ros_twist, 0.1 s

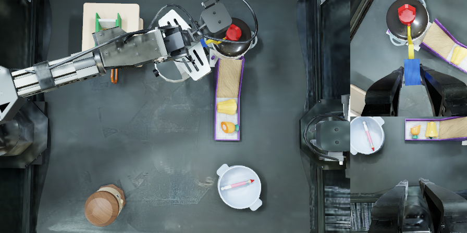R -5 -298 260, 0 37 -93, 100 1 0, 15. L 208 -57 181, 27 -42 -87, -85 -52 -2, 22. Camera -3 1 854, 6 -1 -100, 0 -100 1

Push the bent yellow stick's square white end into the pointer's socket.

right_twist: {linear: {x: 0.001, y: 0.002, z: 0.004}, angular: {x: 0.05, y: -0.04, z: 0.00}}
right_gripper: {position: 0.015}
left_twist: {linear: {x: 0.000, y: 0.005, z: -0.004}, angular: {x: 0.00, y: 0.00, z: 0.00}}
left_gripper: {position: 0.000}
